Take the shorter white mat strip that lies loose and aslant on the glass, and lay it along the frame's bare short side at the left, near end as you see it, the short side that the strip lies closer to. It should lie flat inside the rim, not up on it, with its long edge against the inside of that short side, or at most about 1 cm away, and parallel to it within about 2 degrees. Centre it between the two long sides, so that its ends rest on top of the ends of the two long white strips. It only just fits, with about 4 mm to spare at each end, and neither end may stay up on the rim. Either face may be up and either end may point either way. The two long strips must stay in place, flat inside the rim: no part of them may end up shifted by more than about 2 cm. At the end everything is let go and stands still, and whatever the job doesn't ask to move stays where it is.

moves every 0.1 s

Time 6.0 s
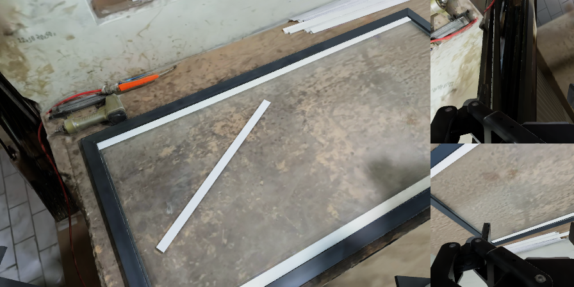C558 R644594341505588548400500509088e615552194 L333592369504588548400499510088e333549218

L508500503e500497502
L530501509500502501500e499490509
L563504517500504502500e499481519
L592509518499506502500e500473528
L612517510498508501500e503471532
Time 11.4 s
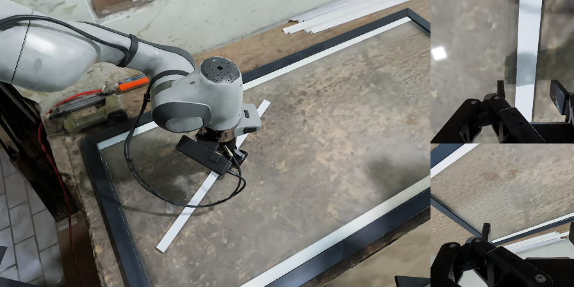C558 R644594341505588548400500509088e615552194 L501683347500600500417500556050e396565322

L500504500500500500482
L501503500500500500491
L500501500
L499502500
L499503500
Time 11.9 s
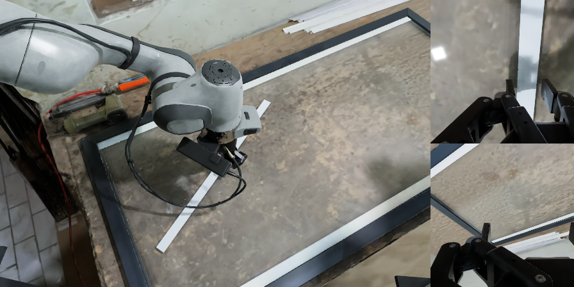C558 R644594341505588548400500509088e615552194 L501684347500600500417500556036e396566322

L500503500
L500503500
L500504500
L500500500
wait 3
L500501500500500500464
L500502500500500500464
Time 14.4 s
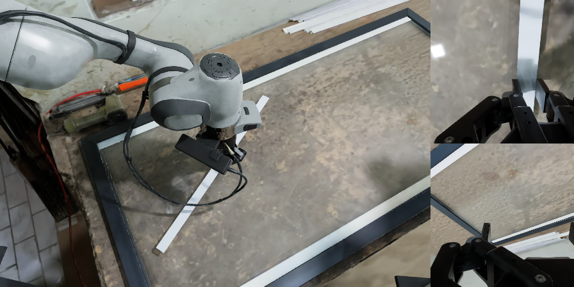C558 R644594341505588548400500509088e615552194 L500679346499600500415499552022e395563321

L472490480499487503490
L470494478500484503490
L478497485500489502490
L479498485500490502490
L476499483500485503490
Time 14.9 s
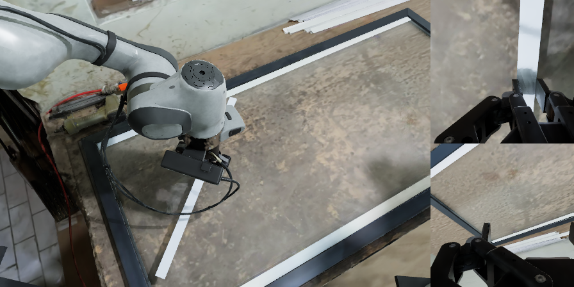C558 R644594341505588548400500509088e615552194 L487677338494600499405494530022e389553316

L478499485500489503490
L479497484500490502490
L475499483500485503490
L477501485500489503490
L479498484500490502490
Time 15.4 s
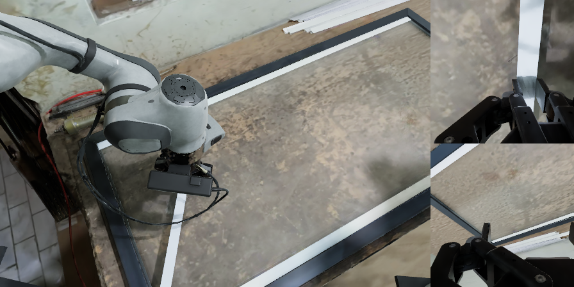C558 R644594341505588548400500509088e615552194 L476677330489599498401489509022e385546311

L475500482499485503490
L477501485500489502490
L479499484500490502490
L475500482500485503490
L478501484500489503490
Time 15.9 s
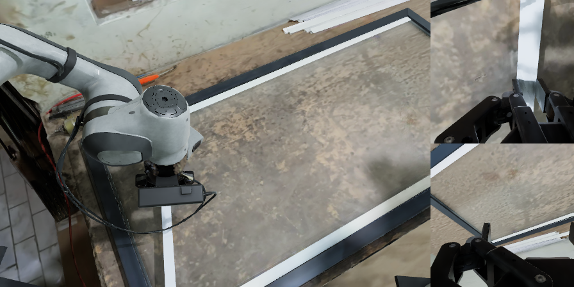C558 R644594341505588548400500509088e615552194 L464677322484599495402484486022e381541307

L479499485501489502490
L475501482500485503490
L478501485500490502490
L481500486500491501490
L482501487499489503490
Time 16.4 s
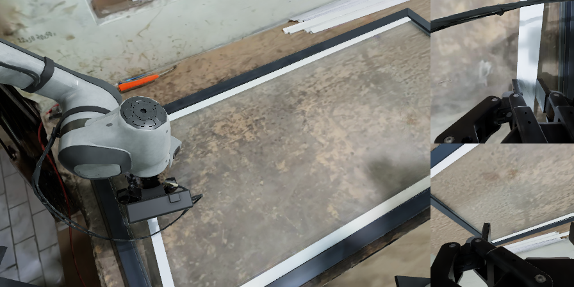C558 R644594341505588548400500509088e615552194 L454678315481598492408480466022e377536302

L479503485499490503490
L488500490500493501490
L490500492500496500490
L490502493
L490503493
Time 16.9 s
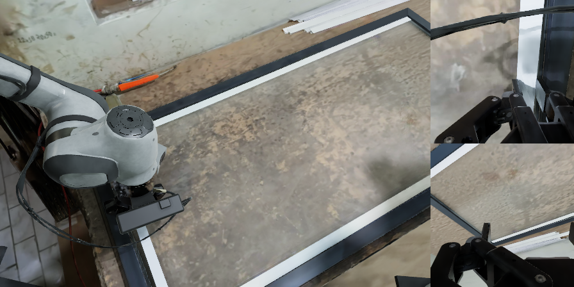C558 R644594341505588548400500509088e615552194 L448679310480597490412478458022e375534300

L492502494
L493501495500499500490
L494501495
L494502495500498500490
L493502495
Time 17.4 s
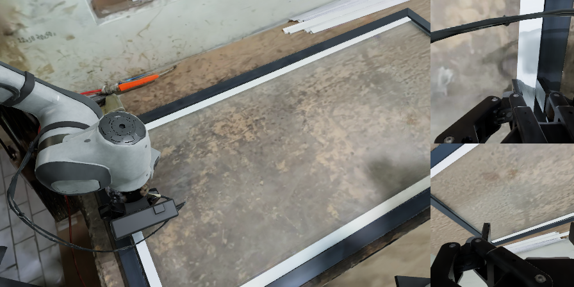C558 R644594341505588548400500509088e615552194 L445680308480597490413478457022e374533299

L495501497
L498499499
hold
hold
hold
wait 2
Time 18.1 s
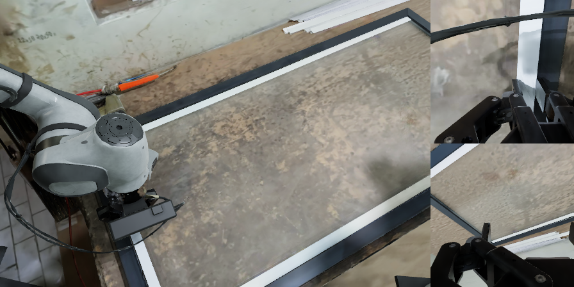C558 R644594341505588548400500509088e615552194 L444680308480597490413478456022e374533298

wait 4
L500503499
L500506498
L501507498
L501507500
L501505501
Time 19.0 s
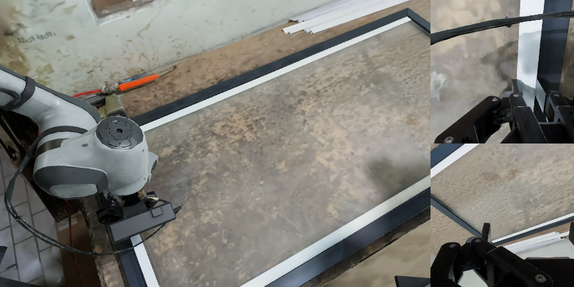C558 R644594341505588548400500509088e615552194 L444682307480597489413477456022e374534299

L501505501
L501505501
L501504501
L501502501
L501502501
L501502501
L501502501
L502501500
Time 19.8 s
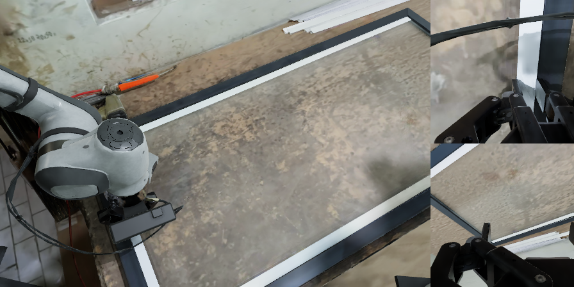C558 R644594341505588548400500509088e615552194 L444683307480597489413477456022e375534300

L502501500
L501501501
hold
hold
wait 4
L500499500500500501514
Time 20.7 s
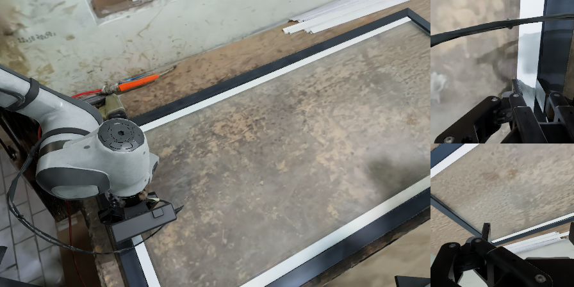C558 R644594341505588548400500510088e615552194 L444683307480597490413478456022e375535300

L500499500500500501508
L500498500500500501508
L500498500
L499491500
L499483500
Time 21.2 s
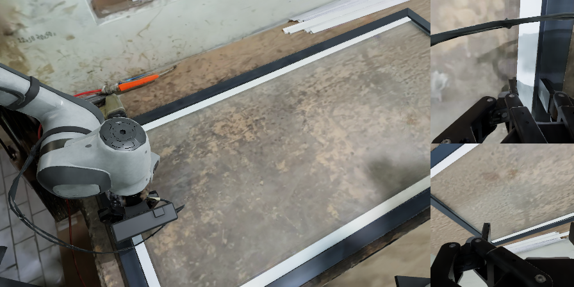C558 R644594341505588548400500510088e615552194 L444683307480597490413477456030e375534300

L499466500507501500540
L499455501514502500540
L499450501518502501540
L499452503517501501540
L501455509517501501536
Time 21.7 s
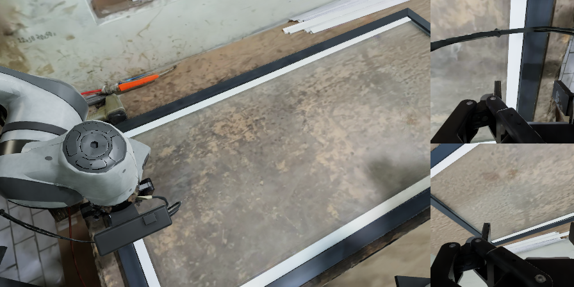C558 R644594341505588548400500510088e615552194 L445659309480597515412489454066e362526284

L502455509517502501527
L503453508517502501517
L503453510517501501508
L501474507510500501500
L499493501
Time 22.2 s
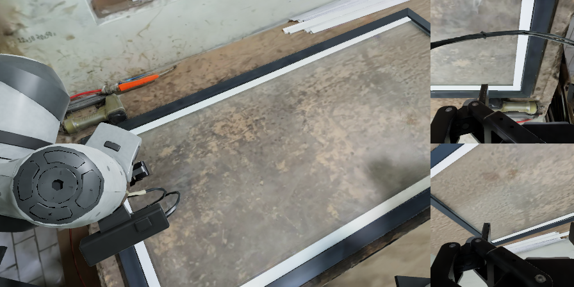C558 R644594341505588548400500510088e615552194 L447639313480590539411500455088e354524275

L498505500
hold
hold
hold
hold
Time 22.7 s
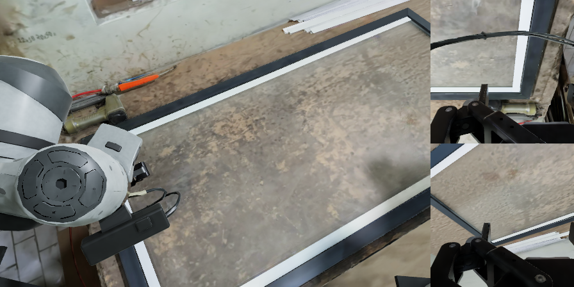C558 R644594341505588548400500510088e615552194 L447640313480590539411499455088e355524276

hold
hold
hold
hold
hold
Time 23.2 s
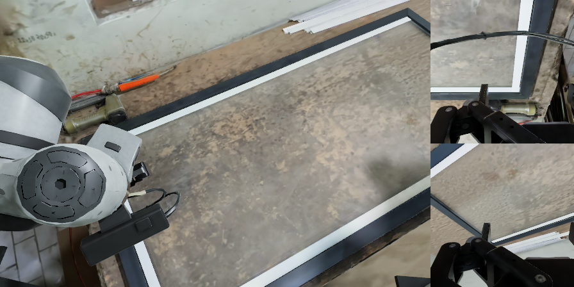C558 R644594341505588548400500510088e615552194 L447640313480590539411499455088e355524276

hold
hold
hold
hold
hold
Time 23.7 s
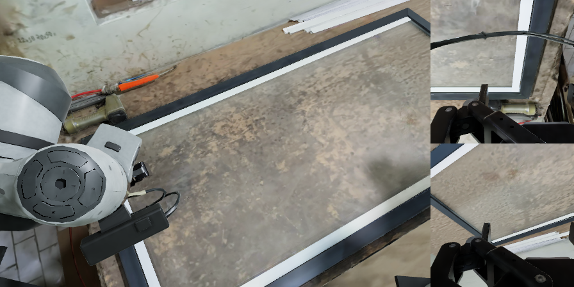C558 R644594341505588548400500510088e615552194 L447640313480590539411499455088e355524276

done
